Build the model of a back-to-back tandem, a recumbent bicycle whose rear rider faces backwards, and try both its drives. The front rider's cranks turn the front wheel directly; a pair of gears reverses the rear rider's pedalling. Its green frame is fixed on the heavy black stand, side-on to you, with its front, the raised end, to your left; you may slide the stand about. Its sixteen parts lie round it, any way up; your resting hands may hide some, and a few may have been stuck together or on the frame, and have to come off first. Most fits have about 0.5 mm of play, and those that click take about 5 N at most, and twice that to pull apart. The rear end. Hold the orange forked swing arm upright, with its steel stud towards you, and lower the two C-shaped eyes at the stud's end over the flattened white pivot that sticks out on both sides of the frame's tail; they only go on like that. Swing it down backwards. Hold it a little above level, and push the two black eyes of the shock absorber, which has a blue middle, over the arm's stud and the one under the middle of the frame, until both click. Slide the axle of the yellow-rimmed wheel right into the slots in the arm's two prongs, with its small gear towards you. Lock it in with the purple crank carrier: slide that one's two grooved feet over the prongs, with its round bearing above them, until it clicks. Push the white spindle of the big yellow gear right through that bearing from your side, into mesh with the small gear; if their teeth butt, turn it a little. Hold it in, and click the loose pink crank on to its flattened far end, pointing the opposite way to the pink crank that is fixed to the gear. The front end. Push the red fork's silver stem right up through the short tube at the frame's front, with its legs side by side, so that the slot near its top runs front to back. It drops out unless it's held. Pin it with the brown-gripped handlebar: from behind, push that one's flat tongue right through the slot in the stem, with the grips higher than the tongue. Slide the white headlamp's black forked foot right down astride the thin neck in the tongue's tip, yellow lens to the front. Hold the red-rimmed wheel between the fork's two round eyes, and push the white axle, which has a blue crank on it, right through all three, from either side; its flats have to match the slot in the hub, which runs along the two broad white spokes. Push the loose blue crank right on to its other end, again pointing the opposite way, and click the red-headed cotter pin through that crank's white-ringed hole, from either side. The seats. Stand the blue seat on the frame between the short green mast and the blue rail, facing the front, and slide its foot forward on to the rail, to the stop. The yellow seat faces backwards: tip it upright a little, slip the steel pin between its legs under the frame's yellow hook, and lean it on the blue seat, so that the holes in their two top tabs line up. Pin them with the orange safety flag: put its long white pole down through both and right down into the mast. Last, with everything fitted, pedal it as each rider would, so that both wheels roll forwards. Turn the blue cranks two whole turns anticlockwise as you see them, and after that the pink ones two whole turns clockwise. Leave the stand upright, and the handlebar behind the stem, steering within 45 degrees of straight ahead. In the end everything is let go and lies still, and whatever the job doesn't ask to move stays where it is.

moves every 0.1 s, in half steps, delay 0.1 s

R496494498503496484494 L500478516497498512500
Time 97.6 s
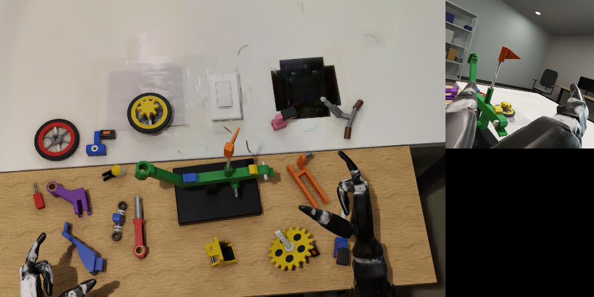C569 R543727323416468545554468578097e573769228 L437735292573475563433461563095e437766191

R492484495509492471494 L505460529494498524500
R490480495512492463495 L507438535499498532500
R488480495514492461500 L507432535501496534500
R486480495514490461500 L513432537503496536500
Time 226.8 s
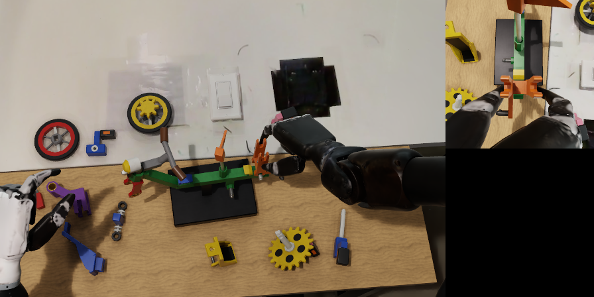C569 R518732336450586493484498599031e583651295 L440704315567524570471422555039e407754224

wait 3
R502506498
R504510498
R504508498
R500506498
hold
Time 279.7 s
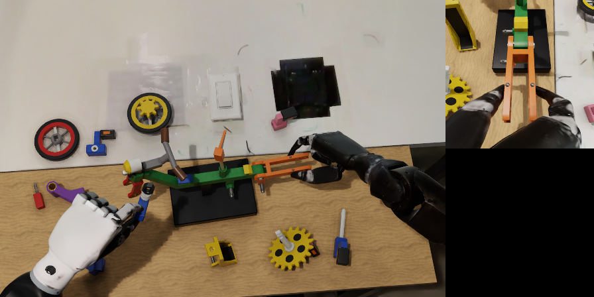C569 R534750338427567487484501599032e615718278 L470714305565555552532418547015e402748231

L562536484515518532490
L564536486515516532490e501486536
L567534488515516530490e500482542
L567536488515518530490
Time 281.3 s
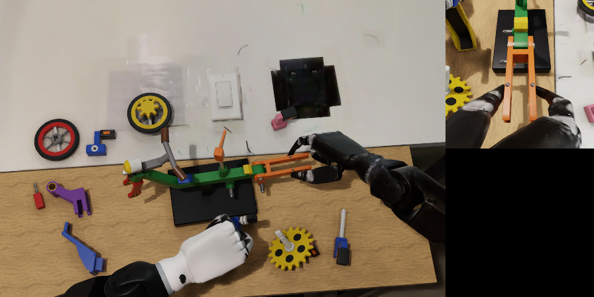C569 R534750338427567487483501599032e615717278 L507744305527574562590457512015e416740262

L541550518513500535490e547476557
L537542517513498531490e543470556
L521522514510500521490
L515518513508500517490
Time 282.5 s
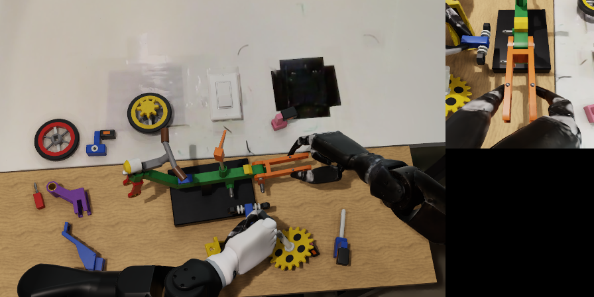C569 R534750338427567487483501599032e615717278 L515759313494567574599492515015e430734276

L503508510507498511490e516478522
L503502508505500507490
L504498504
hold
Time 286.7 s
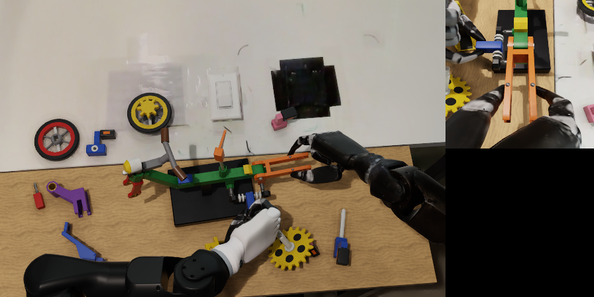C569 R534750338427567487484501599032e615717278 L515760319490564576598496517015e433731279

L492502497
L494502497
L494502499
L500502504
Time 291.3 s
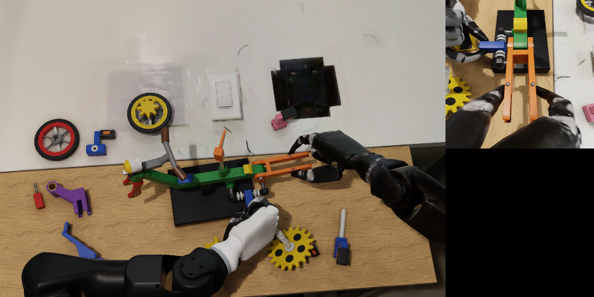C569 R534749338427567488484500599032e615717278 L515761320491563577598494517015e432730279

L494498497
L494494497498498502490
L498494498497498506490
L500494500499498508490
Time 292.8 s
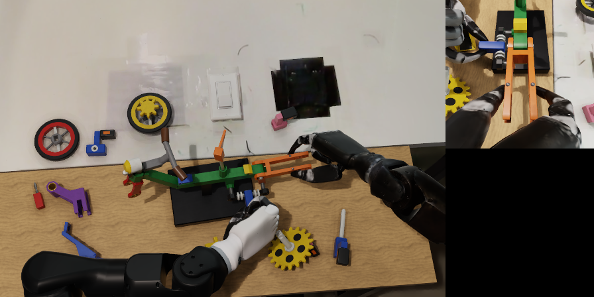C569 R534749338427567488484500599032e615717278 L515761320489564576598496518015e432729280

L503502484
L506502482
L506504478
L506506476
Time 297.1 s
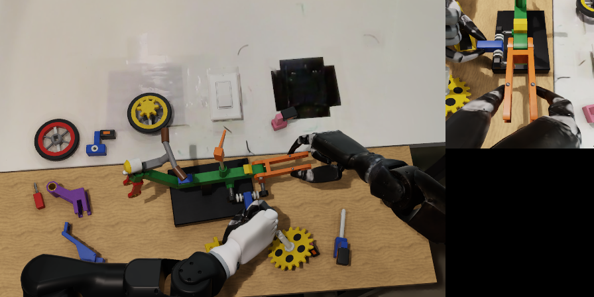C569 R534749338427567488484500599032e615717278 L514761319490561579599495516015e432730279

hold
L500496502
L502496502
L504494500
L506492501
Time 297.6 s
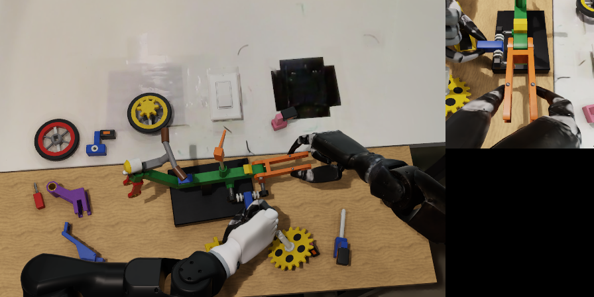C569 R534749338427567488484500599032e615717278 L515761319490562578599495516015e432730279

L501496506
L495500510
L495500508
L498498504
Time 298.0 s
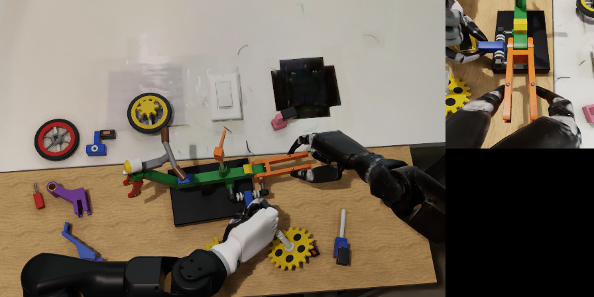C569 R534749338427567488484500599032e615717278 L515761320490562578599495516015e432730279

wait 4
L498496500
L498492498
L500494498502500504490
L500496500501500506490
L504496502501500508490
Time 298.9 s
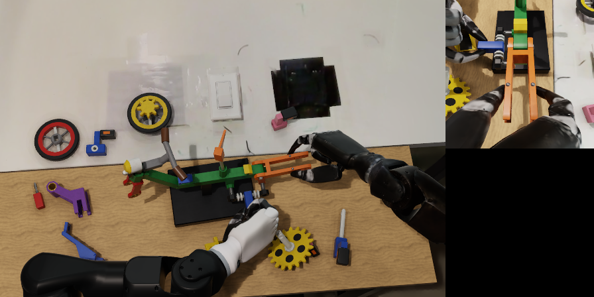C569 R534749338427567488484500599032e615717278 L515761320490562578599496516015e432729280

L504498504501498508490
L504500502502500502490
L504502500502500496490
L500504502503500494490
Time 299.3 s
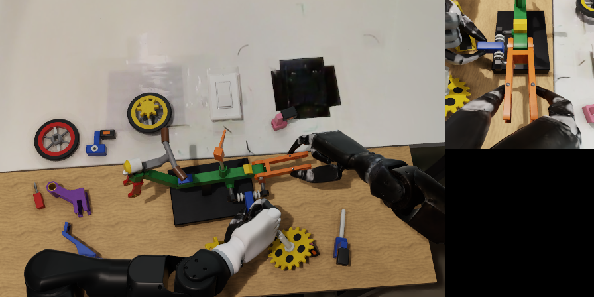C569 R534749338427567488484500599032e615717278 L515761320488561578599499516015e433729280

L498504502501500492490
L496504500501500492490
L496504498501498492490
L496500498501498492490
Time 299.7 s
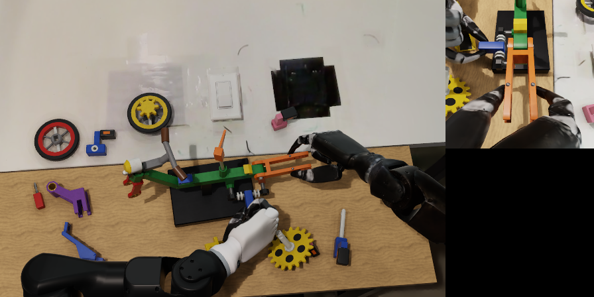C569 R534749338427567488484500599032e615717278 L515761320491561579599494516015e431730279

L496498498501500492490
L496494500500500498490
L496492502
L498494500497498506490
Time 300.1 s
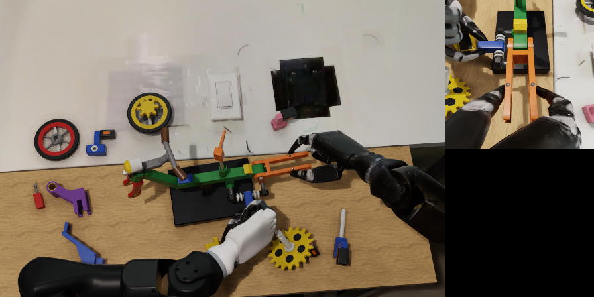C569 R534749338427567488484500599032e615717278 L515761320493561579598491515015e431731278

L500494502497498508490
L501496506
L503500510
L501502510
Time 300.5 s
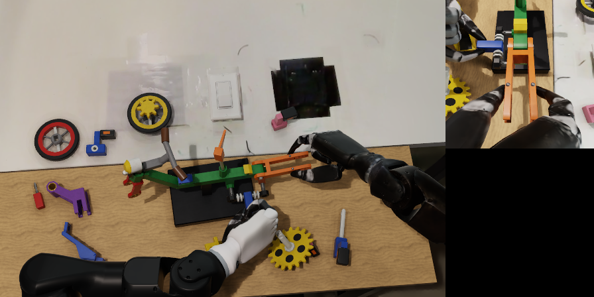C569 R534749338427567488484500599032e615717278 L515761320491562578599495515015e431730279

L499500506
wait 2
L500496500
L498492498
L500492500502500504490
L500494502501498506490
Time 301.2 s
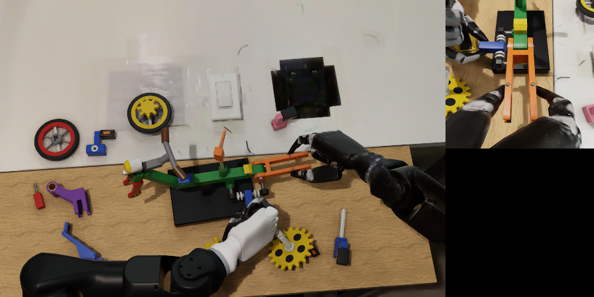C569 R534749338427567488484500599032e615717278 L515761320491562578599495516015e432729280

L504496502501498506490
L506498503501500506490
L504500502
L502504502502500498490
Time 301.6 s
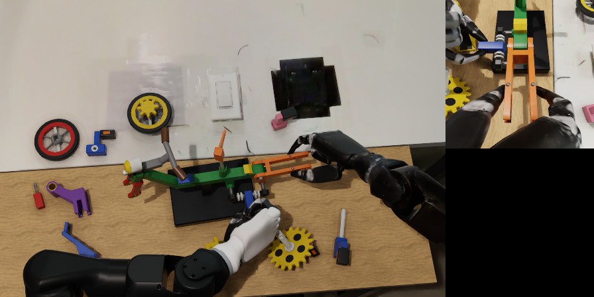C569 R534749338427567488484500599032e615717278 L515761320488562578599499516015e433729280

L500504504502498496490
L498506502501498494490
L498506502501500492490
L496506500501500492490
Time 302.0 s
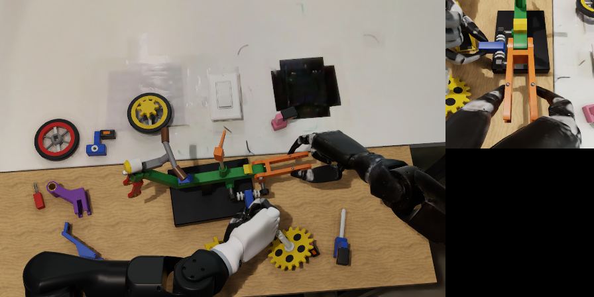C569 R534749338427567488484500599032e615717278 L515761320490561579599495516015e432730279

L494502499501498492490
L492500499499498492490
L494494499
L496490500500498500490
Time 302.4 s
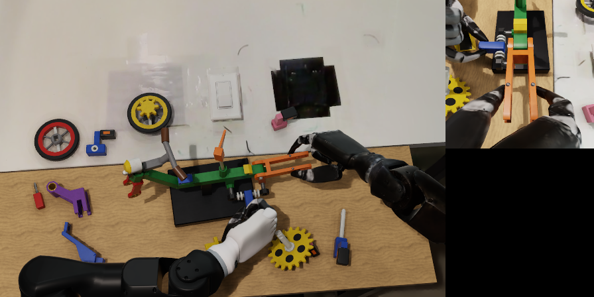C569 R534749338427567488484500599032e615717278 L515761320493561579599492515015e431731278

L498492502500498504490
L500494502499498508490
L501498506
L501500510
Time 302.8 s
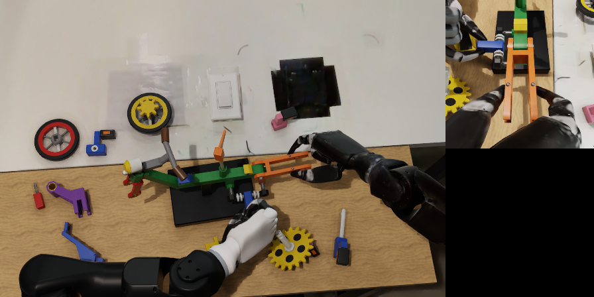C569 R534749338427567488484500599032e615717278 L515760320491562578599494516015e431730279

L499502510
L499500506
L500498504
L500500504
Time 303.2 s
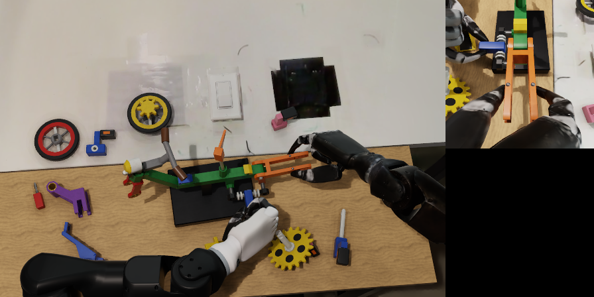C569 R534749338427567488484500599032e615717278 L515761320491561578599495515015e432730279

hold
L500498504
hold
hold
hold
hold
L500500502
L502500500
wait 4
R500500498 L500498496
R500500496 L503496492
R501500492 L502496496
R501500492 L502494498
R501500490e508482501 L499496506
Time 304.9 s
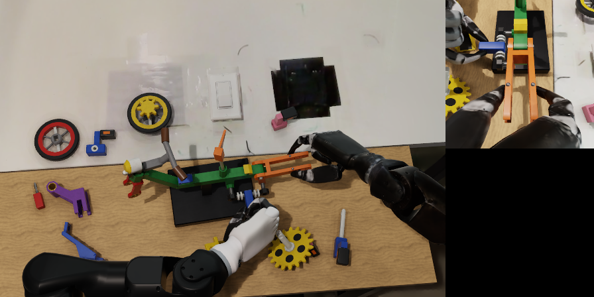C569 R534749338427567488484500599032e615717278 L515761320490561578599495517015e432730279

R501498490e510478503 L499496512
R501496492 L497496514
R499496494 L497494516
R497498494 L499494516
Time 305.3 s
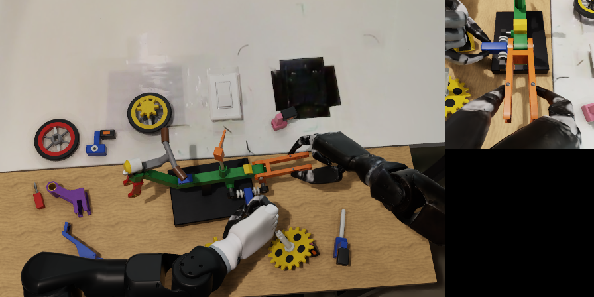C569 R534749338426567490485499599032e616715279 L515761322490561578599495516015e432729280

R497498492 L499496514
R497498494e505476507 L497496516
R497498494e505472509 L496496518
R499496494 L497496516
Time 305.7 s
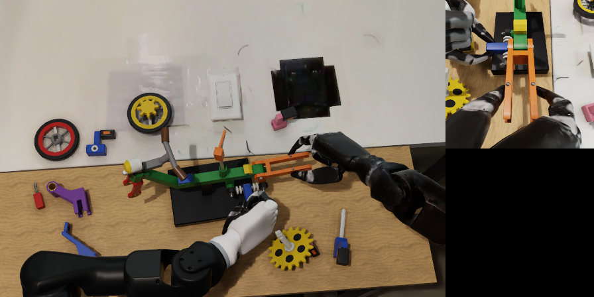C569 R534749338426566490485499599032e616714279 L514761324490561578599495516015e432728280

R499498494 L497496514
R497500494 L497494512
R497500494 L497496512
R497500492 L497496512
R497500492 L497494512
R497500492 L497494512
R497500494 L497494512
R497500494 L499494512
R497498492 L499494512
R497498492 L499494510
R497500494 L497494512
R497500494 L497494512
R497500492 L499494510
R496500496500498502529 L502498496
R498500498500500500529 L508502483
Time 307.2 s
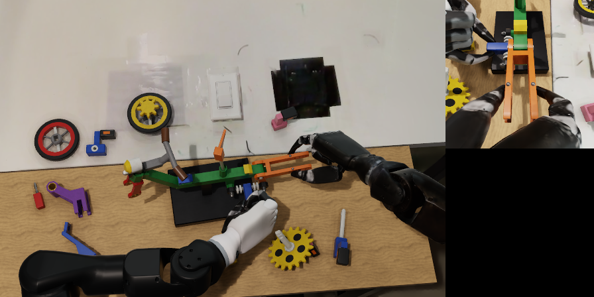C569 R534749338426567490485499599032e616712280 L514761324491562578599496515015e432728280

R498500498500500500520 L505502486500498498529
R507504509500504498505 L505500488498502498529
R509504511 L503500490498502498516
R511504511 L503504486496502500505
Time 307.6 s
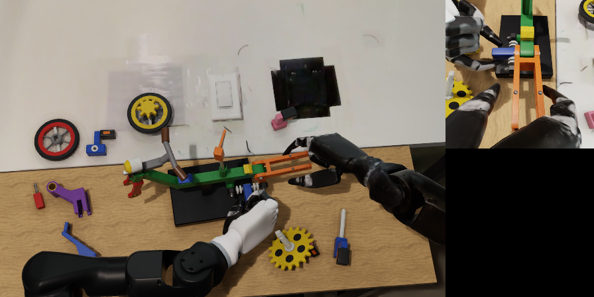C569 R532748336426566487482499598048e616712280 L514760324489560579598495518031e432729280

R507504509 L505506486
R505502507 L505506486
R504502504 L505506488
R504502504 L503504492
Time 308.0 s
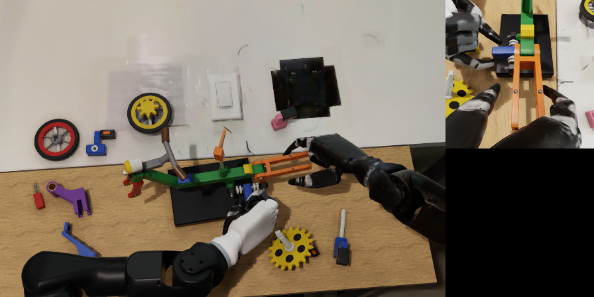C569 R532748336426567487482499598048e616712280 L514760324489560579598495518032e432729280

L502502496
R520484504
R538464506
R553448509510502503500e536450479 L502484478
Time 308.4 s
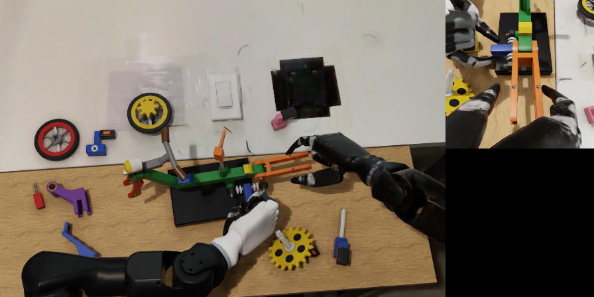C569 R536747337427567487483501599048e619709278 L515760323490561579598495517032e432729280

R561438512517504508500e541450470 L506468456
R568432506525504510500 L512442455501504492506
R568430498531504513500 L515422463501504484506
R565440488533504513500 L506398480498502476509
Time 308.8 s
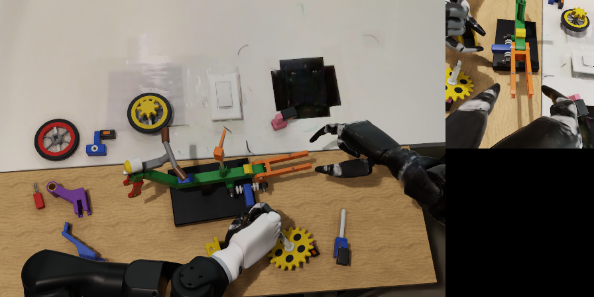C569 R545734339422562497485486598048e625702273 L516753316492562578598492517034e432728281

R562452480531506511500 L499386490493500469508
R557458475529508511500 L481386510491494465509
R555458473529508513500 L472396519487492465507e462476496
R549460472529512513500 L463412527485490466507e459482490
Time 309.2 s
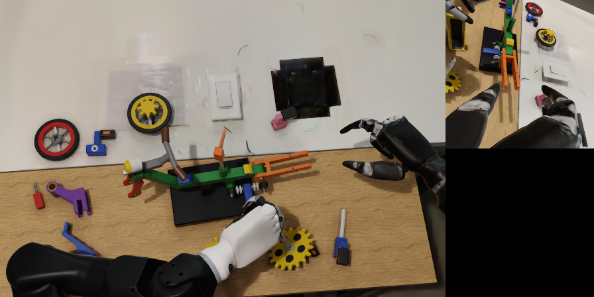C569 R555721336416552514492461592048e632699262 L515734313505569572594473519041e428722282

R545462472527514511500 L461422530485490466506
R529464473527514509500 L455434534483488468507
R518466478527516509500 L452438538483486468506
R508468481525516508500 L450444542485484468506
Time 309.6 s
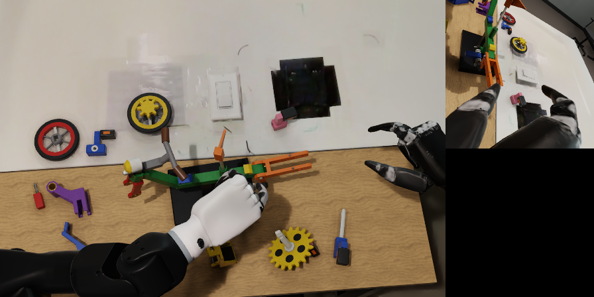C569 R562711333414539533505441581048e637697254 L509720317518576563585456529046e421719280

R502470482526518506500 L448450541483484468506e474514477
R500466482528520507500e501528484 L446456541483484468506e478522476
R498466480527518509500e499534488 L444462543483484466505
R500472478523518512500 L440470543483484468506
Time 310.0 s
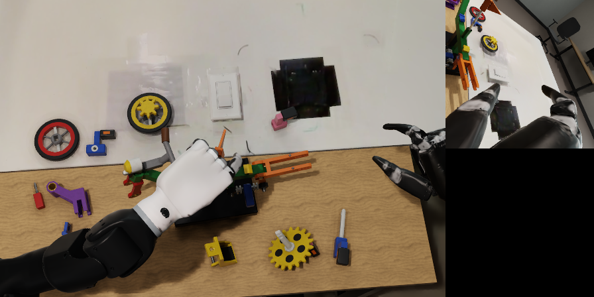C569 R564702330419526553519426565048e637699251 L500709324531577555570442542050e416720277

R502472478523520512500 L436474544483482468506
R498486484513512507500 L433480546483480468506e490528477
R495498489 L433484546483480468505e498534480
R498504496 L436494544481480468506
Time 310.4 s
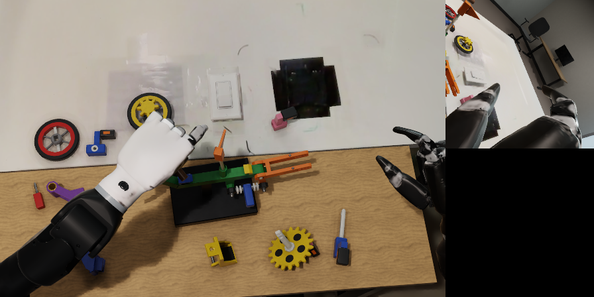C569 R564698327425514564529420553048e637704250 L486703334543575550548434558055e412724272

L436500542481482468505
L436508544481482468505
L431514546481480470505
Re499514494 L455514528488486483500e515530489
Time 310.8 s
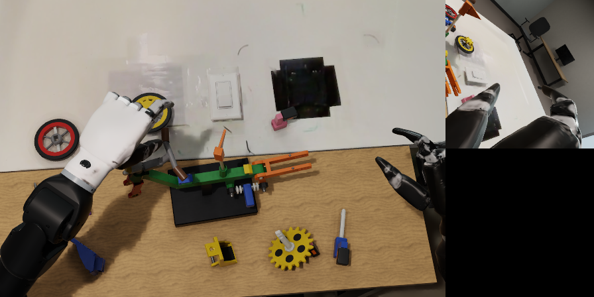C569 R564698327425514564530420553048e637705250 L475704341554571545527434570059e411729268

Re499514494 L457518526488486483500e521534492
R498504500 L455524532484484476500
L463524527488488483500
L464530525486488483500
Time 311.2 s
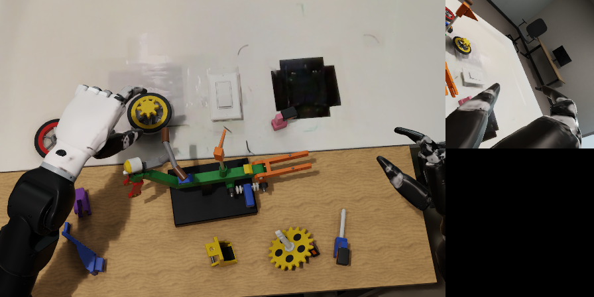C569 R565697327425513565531420551048e637706250 L467706346557569545514438577059e413733267

L457538530484484478500
L463534527486486483500e525528494
L468542523486486483500e531532495
L467548527482484478500
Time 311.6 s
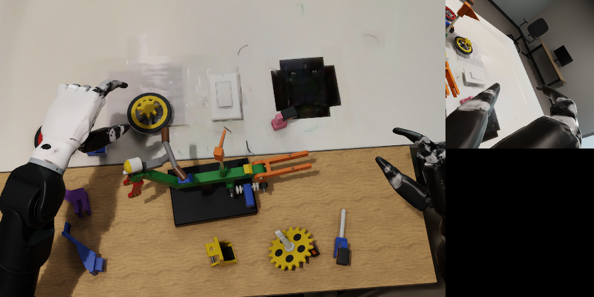C569 R564697327425513564530420552048e637706250 L460712351561565545499444583059e415736265

L470546523484488482500
L472550523483488484500
L471558527484484482500
L476556522483486484500e536526499
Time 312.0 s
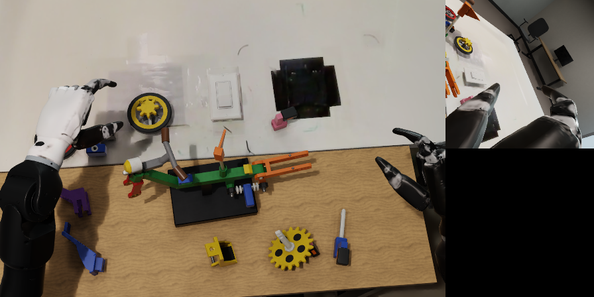C569 R564697327425513564530420552048e636707250 L453722357565562543484455588059e420741264

L482560520481488484500e542526500
L488564523482488480500
L490564521484488482500
L494568522481488484500
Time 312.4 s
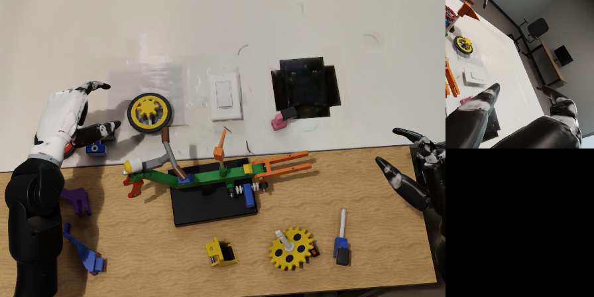C569 R564697327425513564530420552048e636707250 L450732361568560542474467591059e425744265

L498572524482486482500
Re499510494 L500568522482486482500e545514508
Re499510494 L510566521484488482500e551512511
L516562522486490483500
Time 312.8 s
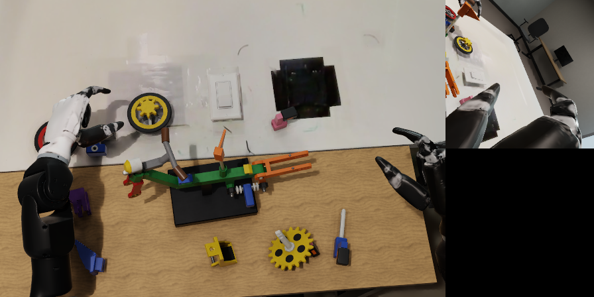C569 R564697327425513564530420552048e636707249 L449745365571557542462481590059e431746265

L518556520487492487500
L514544517489492489500
L514528517493494491500
L515520513495496491500
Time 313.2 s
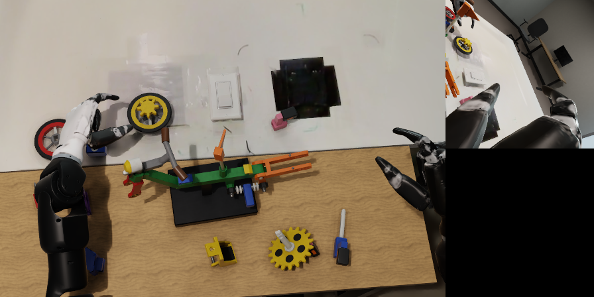C569 R564697327425513564530420552048e636708249 L451756368574554541456493589059e438748267

L513516511495496493500e533498511
L509516511496496496500e533498511
L515510509499498492500
L513510507497498494500
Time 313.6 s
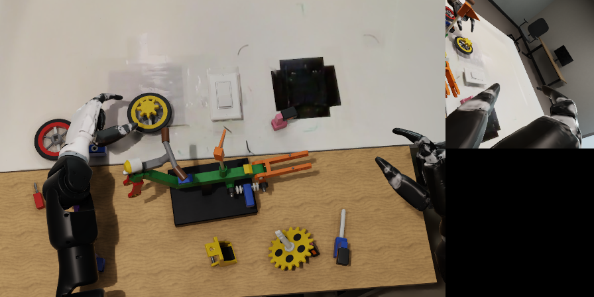C569 R564697327425513564530420552048e636708249 L453760370574552542452497588059e442747269

L509510507
L509510509498498496500
L505508507
L504502502
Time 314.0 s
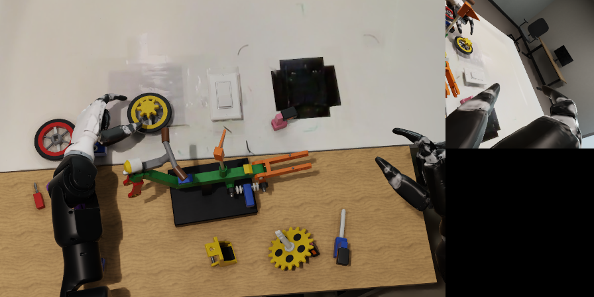C569 R564697327425513564530420552048e636708249 L454762371575551542451500587059e444747269

Le514500503
Le514500503
L506498503
L506500503
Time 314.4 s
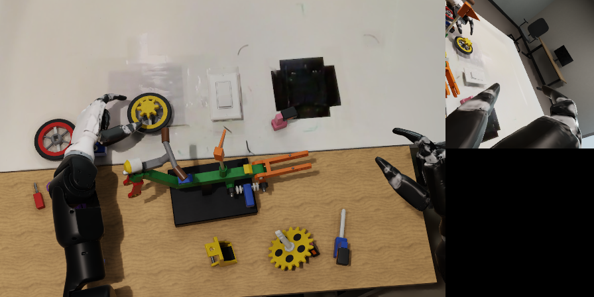C569 R564697327425513564530420552048e636708249 L454762372575550542451500587059e445747270

hold
hold
hold
hold
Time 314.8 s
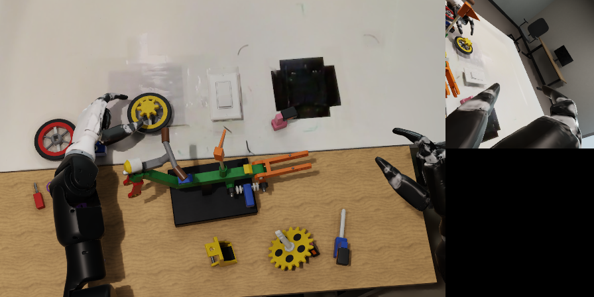C569 R564697327425513564530420552048e636708249 L454762372575550542451500587060e446746270

hold
hold
L510506505
L519512510
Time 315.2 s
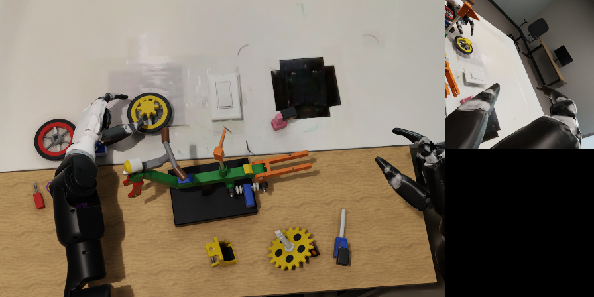C569 R564697327425513564530420552048e636708249 L455762372575550542451501587060e446746270

L523512510
L521508510
L515506509
L513506507
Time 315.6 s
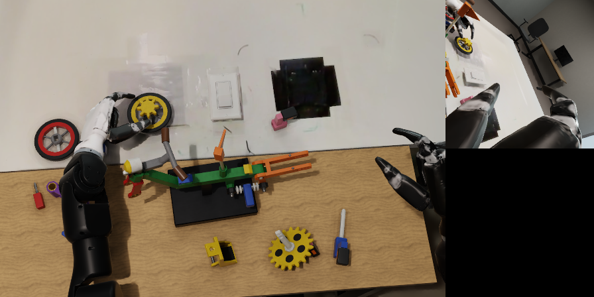C569 R564697327425513564530420552048e636708249 L458764374576550542451501587060e448745272

L514506505
L514508505
L511508507
L508504505
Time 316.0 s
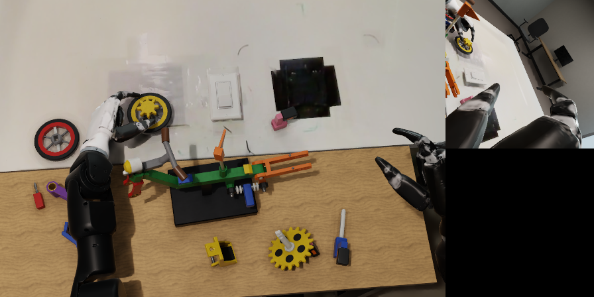C569 R564697327425513564530420552048e636708249 L460766375576550542451501587060e449744273

L504500502500498500460e514498503
L502500502500498500460e512500501
L504498500500500498462
L502498500500500500463
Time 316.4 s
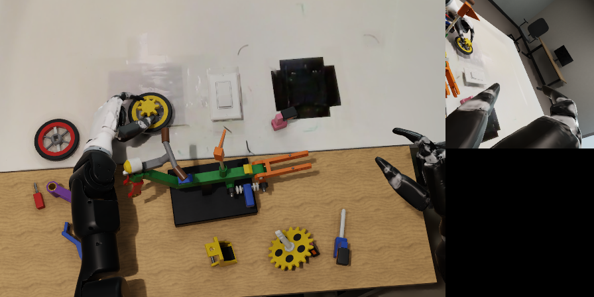C569 R564697327425513564530420552048e636708249 L461767376575551543450501587042e451744273

L500498500500500500463
L498500500500500500463
L500500500
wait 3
L500470500
L500442500
L495420506513502507490
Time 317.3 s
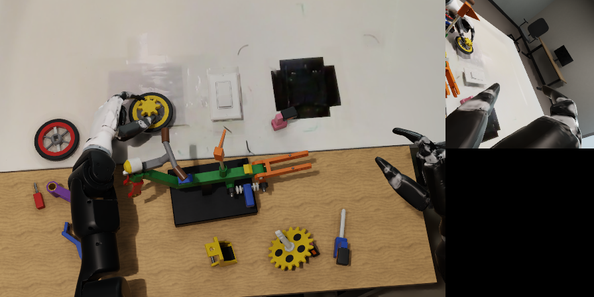C569 R564697327425513564530420552048e636708249 L461762375575551542451502587042e451744273

L495418508521506512490
L493430507521506514490
L496430502523508516490
L492424497524508518490
